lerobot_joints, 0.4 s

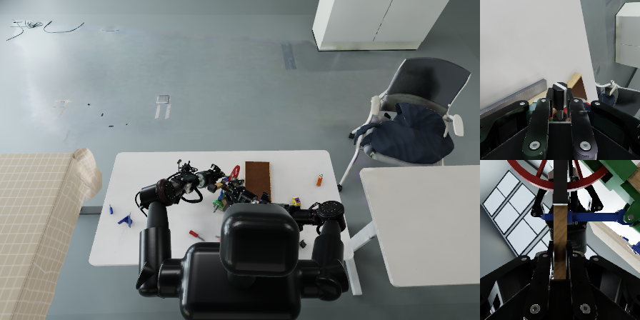R joints 62 -14 -9 83 32 3 29, 423 77 196, 59 79 -17, -65 34 -68, 17. L joints -88 10 55 -57 -48 -16 -11, 534 99 95, 57 -50 -65, 60 -30 75, 19. Camera -134 13 1267, 54 -1 -84, 1 -100 2
{"right_j1.pos": 61.5, "right_j2.pos": -13.7, "right_j3.pos": -9.2, "right_j4.pos": 82.9, "right_j5.pos": 31.8, "right_j6.pos": 3.0, "right_j7.pos": 29.2, "right_grip.pos": 19, "left_j1.pos": -88.0, "left_j2.pos": 9.8, "left_j3.pos": 55.0, "left_j4.pos": -57.4, "left_j5.pos": -48.0, "left_j6.pos": -16.3, "left_j7.pos": -11.3, "left_grip.pos": 21}

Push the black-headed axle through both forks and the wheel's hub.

{"right_j1.pos": 61.5, "right_j2.pos": -13.7, "right_j3.pos": -9.2, "right_j4.pos": 83.0, "right_j5.pos": 31.8, "right_j6.pos": 3.1, "right_j7.pos": 29.0, "right_grip.pos": 0, "left_j1.pos": -89.6, "left_j2.pos": 8.8, "left_j3.pos": 53.0, "left_j4.pos": -55.1, "left_j5.pos": -54.0, "left_j6.pos": -17.3, "left_j7.pos": -0.2, "left_grip.pos": 0}
